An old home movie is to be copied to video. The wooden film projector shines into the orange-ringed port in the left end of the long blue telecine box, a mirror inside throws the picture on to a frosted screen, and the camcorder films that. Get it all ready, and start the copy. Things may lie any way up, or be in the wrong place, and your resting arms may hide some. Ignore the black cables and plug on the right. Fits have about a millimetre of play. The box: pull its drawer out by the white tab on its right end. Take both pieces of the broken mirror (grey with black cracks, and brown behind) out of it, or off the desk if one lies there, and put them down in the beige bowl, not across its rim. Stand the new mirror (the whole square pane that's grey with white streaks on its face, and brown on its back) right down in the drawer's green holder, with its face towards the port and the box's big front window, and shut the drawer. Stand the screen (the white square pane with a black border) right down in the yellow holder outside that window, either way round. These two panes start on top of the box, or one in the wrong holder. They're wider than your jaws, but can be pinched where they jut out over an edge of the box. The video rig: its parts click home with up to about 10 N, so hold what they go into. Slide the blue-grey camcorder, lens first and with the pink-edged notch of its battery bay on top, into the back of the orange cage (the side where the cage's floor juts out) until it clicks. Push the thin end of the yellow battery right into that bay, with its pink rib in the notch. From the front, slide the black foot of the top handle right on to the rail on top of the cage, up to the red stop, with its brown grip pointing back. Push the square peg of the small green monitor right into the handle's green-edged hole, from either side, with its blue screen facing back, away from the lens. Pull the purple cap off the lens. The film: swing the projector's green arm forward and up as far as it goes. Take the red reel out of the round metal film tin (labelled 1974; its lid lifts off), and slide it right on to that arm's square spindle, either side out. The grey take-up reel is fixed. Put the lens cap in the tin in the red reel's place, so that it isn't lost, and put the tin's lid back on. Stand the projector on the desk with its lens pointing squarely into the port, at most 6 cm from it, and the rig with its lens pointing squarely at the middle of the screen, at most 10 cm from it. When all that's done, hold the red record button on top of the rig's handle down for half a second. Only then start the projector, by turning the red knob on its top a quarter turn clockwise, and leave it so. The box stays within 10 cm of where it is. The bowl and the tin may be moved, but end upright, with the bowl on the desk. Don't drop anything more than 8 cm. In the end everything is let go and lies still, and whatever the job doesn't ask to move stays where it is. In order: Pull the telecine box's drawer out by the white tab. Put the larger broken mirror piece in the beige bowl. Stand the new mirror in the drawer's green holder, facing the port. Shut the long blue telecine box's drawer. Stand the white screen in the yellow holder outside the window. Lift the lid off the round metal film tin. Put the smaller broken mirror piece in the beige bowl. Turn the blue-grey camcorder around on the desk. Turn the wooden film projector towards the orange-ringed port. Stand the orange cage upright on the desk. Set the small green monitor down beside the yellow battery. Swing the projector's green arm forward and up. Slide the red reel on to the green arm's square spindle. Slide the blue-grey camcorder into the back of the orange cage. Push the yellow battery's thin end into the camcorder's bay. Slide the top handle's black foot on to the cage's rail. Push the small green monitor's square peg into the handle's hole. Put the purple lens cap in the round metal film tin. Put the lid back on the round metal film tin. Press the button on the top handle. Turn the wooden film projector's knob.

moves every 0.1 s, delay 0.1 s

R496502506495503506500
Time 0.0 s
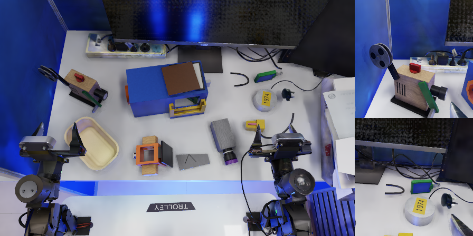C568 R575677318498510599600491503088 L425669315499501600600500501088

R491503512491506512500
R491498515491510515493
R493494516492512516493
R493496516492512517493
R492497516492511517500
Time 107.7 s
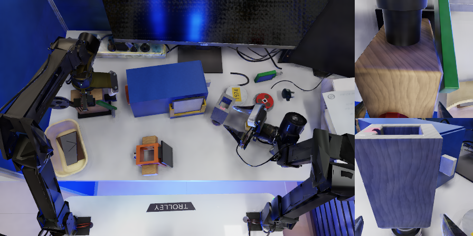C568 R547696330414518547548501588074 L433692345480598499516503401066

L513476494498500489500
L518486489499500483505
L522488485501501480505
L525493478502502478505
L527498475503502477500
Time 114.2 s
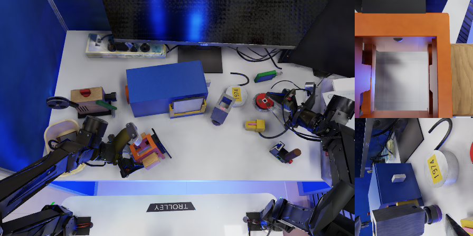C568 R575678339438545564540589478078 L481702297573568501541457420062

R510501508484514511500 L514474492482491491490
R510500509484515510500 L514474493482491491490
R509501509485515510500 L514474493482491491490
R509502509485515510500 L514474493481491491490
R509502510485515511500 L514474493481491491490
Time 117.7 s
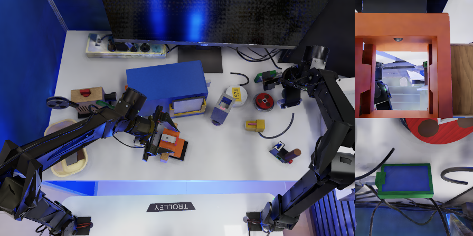C568 R591694373484581556404499474087 L507693308581556483524495597062

L507491499496502493490
L506492497498502493490
L504494498498502494490
L504496498498502494490
L503498497498503495490
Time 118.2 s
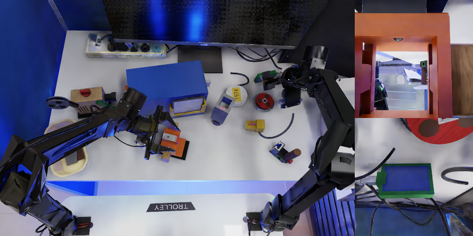C568 R591694373484581556403500474087 L508695310583553482522497597062

L502499497499502496490
L501499496499502497490
L501499496
L501499497
L501499497
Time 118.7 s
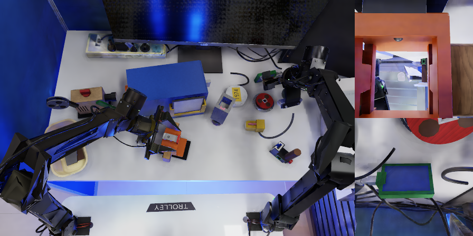C568 R591694373485581556403500474087 L508695310584550481523497597062

L501498497
L501499497
L501499497
L501498497
L501498497
L500499497
L500499498
L500499498
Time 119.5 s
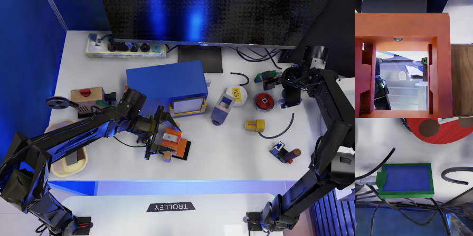C568 R591694373485581556403500474087 L508695309585550481524497597062

hold
hold
hold
hold
R497513508 L500499500499500500519
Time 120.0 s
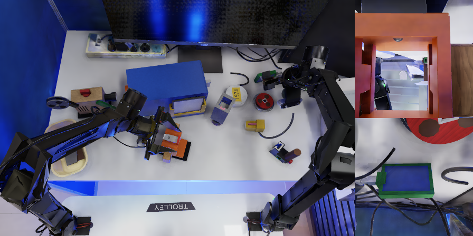C568 R591694373485581556403500474087 L508695309585549480524497597062

R494525517500501500500 L500499500500500500519
R495520514 L500499501500500500515
R498511511 L500500503
R500508512 L500500503
R500508509 L500501503
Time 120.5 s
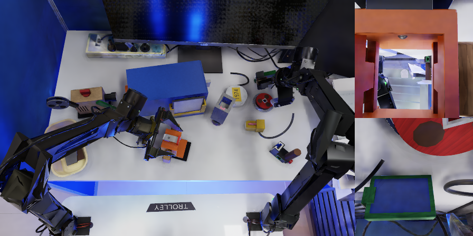C568 R589702377485582556403499474087 L508695308585548479525498597079

R499505505 L500501503
R500499504501501500460 L500501502
R501499503501501499460
R501499501501500500460
R500500501501500500460
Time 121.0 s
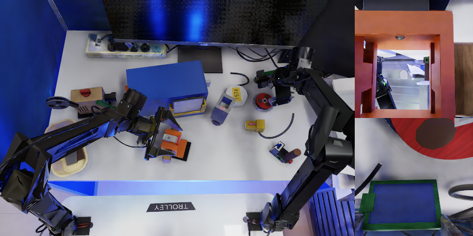C568 R589704379485582556403500475070 L508695309585549479525498597079

R501500501501500500460
R501500501501500500460
L487492504
L475485507500500501500
L475484505
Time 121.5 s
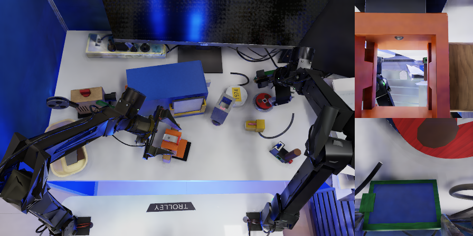C568 R589704379486581556403500475070 L506694310584550480524498597079

L481486497505504505500
L484486494509507509500
L482486495512508512495
L481489495513509514495
R501490494 L480492495513509515495
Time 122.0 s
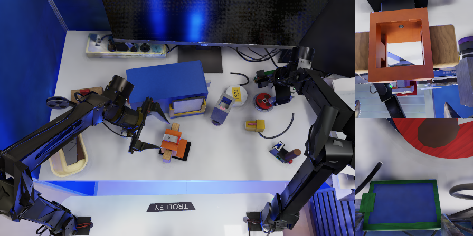C568 R589704379485581557403500475070 L497686311576562482531489595076

R502480488500499499490 L480492496513509515500
R503467487498495494490 L480494496513509515495
R502461490498490489490 L481494497512509514500
R502472493498492491490 L486497497508506510500
R500474491497491489490 L487498498508506510500
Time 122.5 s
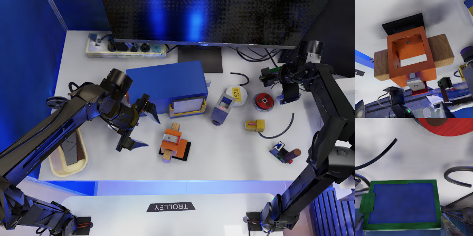C568 R590693376487583555405506469070 L489682311559580488545480587070

R499469488496489486490 L485497498510507512500
R500471490497491488490 L488496499509506509500
R500471488497490488490 L486498499509506510495
R499471483495488485490 L484499500511507513495
R497467478496486483490 L481498501514508515494
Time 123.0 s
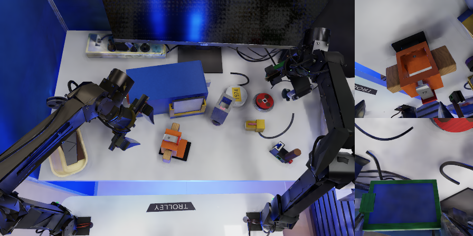C568 R589681372493587549413519454070 L483681312544590495556477580066

R497466477496485482490 L481499503514509515500
R497472474495485482490 L481501504514509515495
R496476473495485481490 L481502504514509516500
R494479472495485481490 L481503504514509516500
R494480472495485481490 L481504505514508516500
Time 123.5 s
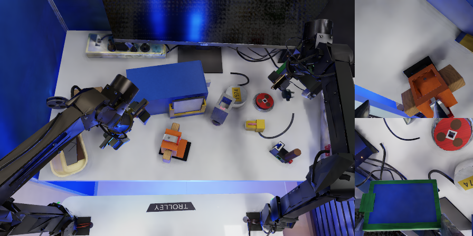C568 R586668362505589545434537434070 L476680313523597511571476566059

R494483470495486482490 L482505507514508516494
R494487468495486482490 L483504508515509515494
R493492468495486481490 L484505509515509515494
R493494469495485481490 L484505509515508515500
R493496469495486481490 L485507510515508516500
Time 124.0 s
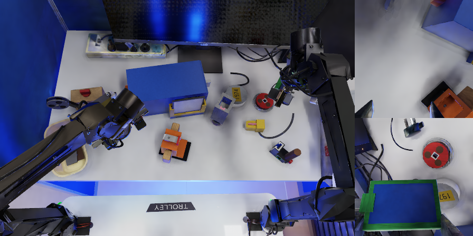C568 R581662348517589543463546419070 L469683316503595530584482551052

R493498469496486481490 L485507510515508516500
R493502469496486481490 L486507511516509516494
R493504470496486481490 L486506512516509516494
R492507471496486481490 L487507513516508516494
R492509472496487480490 L488507513516508515500
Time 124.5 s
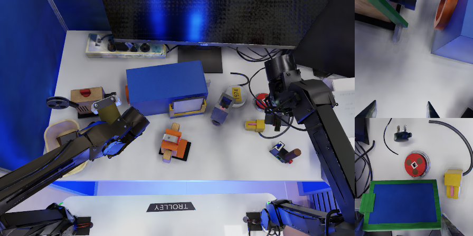C568 R574664334529585544497547412070 L464687319486586550593494537045

R492512473496487480490 L488507513516508515500
R492514474497487481490 L489507514516508516500
R492517476497487481490 L490508514516508516495
R492519478497487480490 L491508514517508516495
R492521480498487481490 L492509514516508515494
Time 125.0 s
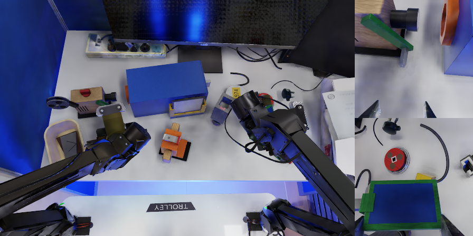C568 R567673320539579548531538413070 L459694323476568569597509524040

R492522482499488482490 L493508514516507515500
R497512490501493487490 L496503511512504510500
R497514493501493487490 L497499509509503508500
R494520492500490485490 L497500507508503507500
R495518493499492487490 L496501505506502507500
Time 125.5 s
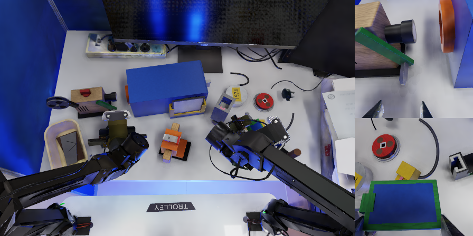C568 R562685312546572552553525419070 L458698327474552581596522517035

R496518496501492488490 L497500505506501506500
R495523497501490486490 L496501505507501506500
R495521496500491487490 L496502504506501506500
R494520499501491488490 L497500505506501506500
R495521501502491488490 L496500504505501505500
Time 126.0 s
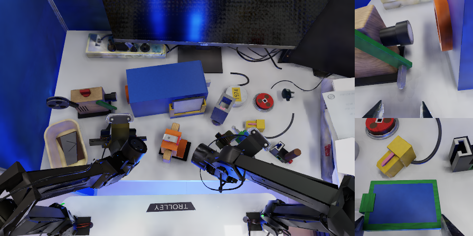C568 R558698308549566556568511427070 L457700328474544586595528514035

R495521501501491488490 L495500504505501505500
R497512503502493491490 L496499503504500504500
R498509503502494493490 L497500503505500504495
R500507503502495493490 L496501503505500505495
R500507502502496493490 L496501503505500505500
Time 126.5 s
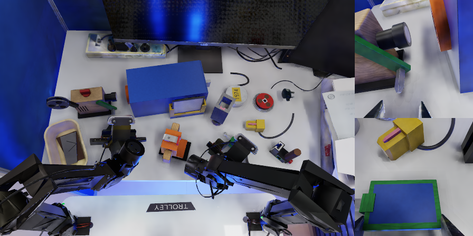C568 R555709307550562561575504434070 L457702330474539589594532513032

R501504503502497494490 L496499503504500504500
R502502503502498495490 L496498502503500503500
R503501503502498496490 L497497501
R504502503502498496490 L497498500
R504502503502498496490 L497499500
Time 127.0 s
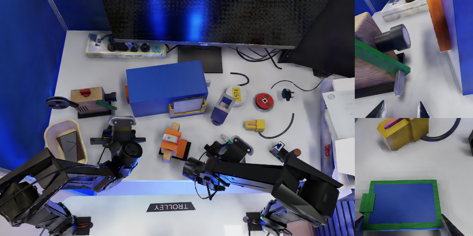C568 R555713307550561562577502436070 L457703331475534590593535512031

R503503502502499496490 L497499499
R502502500 L497499500
R502502498 L498499500
R502502498
R502501498
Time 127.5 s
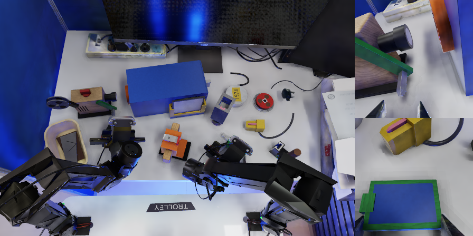C568 R555713308551557564578502437070 L456702331474534590592536513031

R502501498
R502502498
R502502498
R501501498
R501501498498500500519 L496503511500499500500
R502502498498500500519 L492506522501498501500
R502501498499500499515 L495506522
R501497502 L499504518
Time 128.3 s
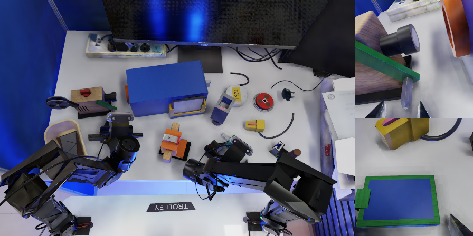C568 R555715307551559562577500437086 L453704335470533590591538517031

R501497502 L501502511
R500497502 L502502507
R500497502 L503501504500502500469
R500497502 L503501502499502499469
R500498501 L503500501500501499484
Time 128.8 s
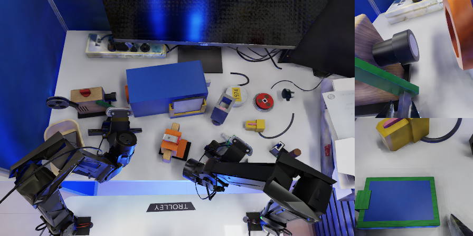C568 R555714308551558563578500437087 L452705339471533590591538516014

L501499501500500499490
L501499501500500499490
L501499501500500499490
R492491491
R484482482
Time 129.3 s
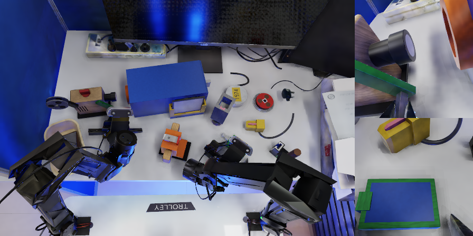C568 R555713308551558564578500437087 L453705339471533590591538515011

R489486483
R495485491496504503500
R494479499494504505500
R494471505493505508500
R498468506491505508500
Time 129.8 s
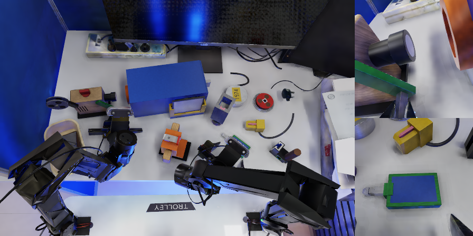C568 R548703305549561562577504436087 L453705339471533590591538515011

R499467507490504508500
R507470507488504510500 L504498501501500493490
R516473507486505512500 L508495501502501486490
R513483503489503510500 L507496501502501487490
R517491504490502510500 L507495501503500487490
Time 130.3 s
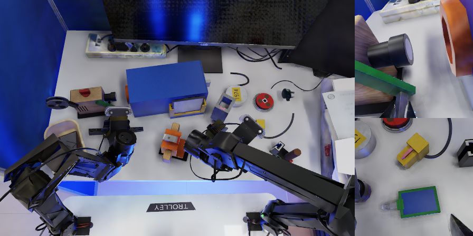C568 R551687310544576549569506428087 L454704339475535590595528515011

R526495506489503512500 L507494501503500484490
R522494508491503511500 L506495501502500486490
R519500510492501511500 L505495500502500487490
R523505513491501512500 L505494500502500487490
R526505514492502513500 L505494500502500486490
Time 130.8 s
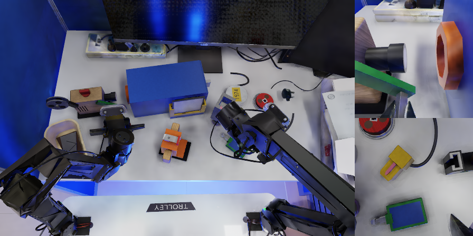C568 R564685314536587533562504421087 L457702340483535592599506516011

R522507518493501513500 L505494501502500486490
R521508523494501512500 L505494501502500486490
R521510526494500512500 L504493500502500487490
R511507518497499509500 L503496500502500491490
R507507521497499509500 L502496500502500491490
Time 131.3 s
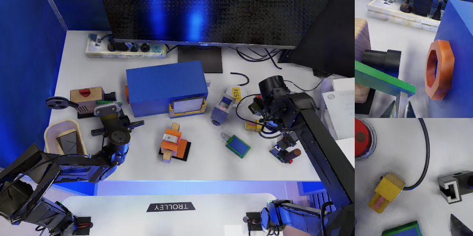C568 R578689322525595518555502417087 L459699340491535593598484516011

R510510528496501511500 L503494500502500488490
R515513533496502511500 L503493500502500486490
R507507523498500508500 L502495500502500491490
R502506525499500508500 L502495500502500491490
R502508532498501509500 L502493500502500488490
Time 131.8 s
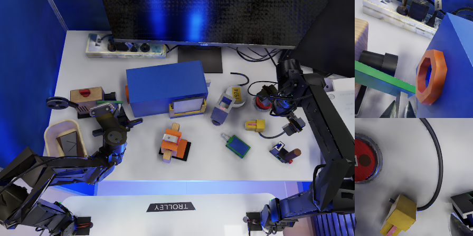C568 R584694333515598509552500415087 L460696340496533594594468515011

R504512537497502510500 L503492500502500486490
R501507523498501508500 L501495500502500491490
R497505524498501507500 L501495500502500491490
R495506531498501508500 L501493500502501488490
R496510537497502509500 L501492500502501486490
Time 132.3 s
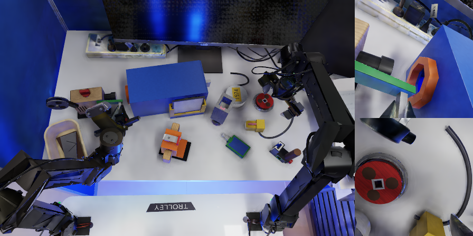C568 R585698347507600502549499413087 L460693340502530595587452513011

R496505523498502507500 L501494501502500491490
R496500509500502505500 L501493501502500488490
R496497502501501504500 L500490500503500483490
R496498503502500503500 L500488500503501479490
R497498503502500503500 L499487500503501478490
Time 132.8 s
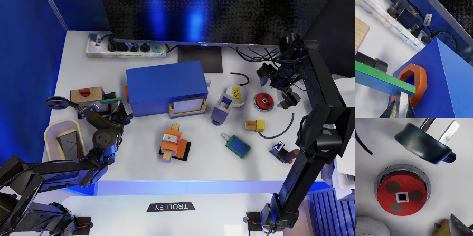C568 R585701354502600498548498412087 L460689340509526596574433511011

R497498503502500503500 L498487500503500478490
R497498503502500503500 L498488499503500478490
R498498503 L497488499504500478490
R499498502 L496488499504501478490
R499499501 L496488499504501478490
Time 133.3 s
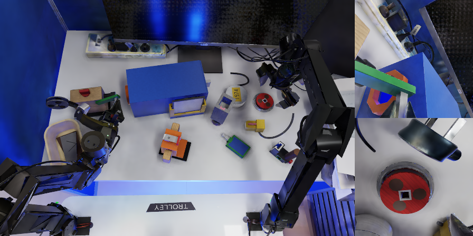C568 R584701354500600499547499412087 L458684340516515598546412506011

L495489499503501478490
L494490499503501478490
L494490498503501479490
L493491498503501479490
L493491498503501479490
